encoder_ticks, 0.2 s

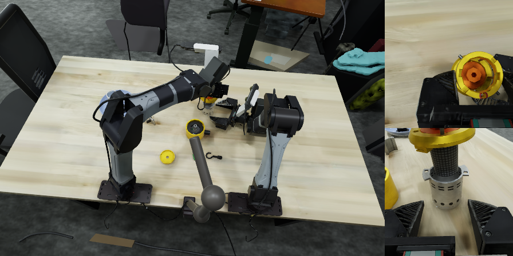R joints -2 128 47 52 -69 -27, 407 -83 31, 34 92 -17, 94 -35 -1, 74. L joints -43 106 91 -36 -22 -29, 418 -42 178, 68 -12 -72, -13 -99 5, 72. Camera -170 -8 846, 50 3 -87, 9 -100 2
2025,3507,2579,2639,1263,1736,74,1561,3253,3078,1644,1803,1722,72

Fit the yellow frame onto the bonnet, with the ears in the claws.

2025,3508,2584,2642,1261,1734,74,1561,3244,3073,1649,1805,1724,30
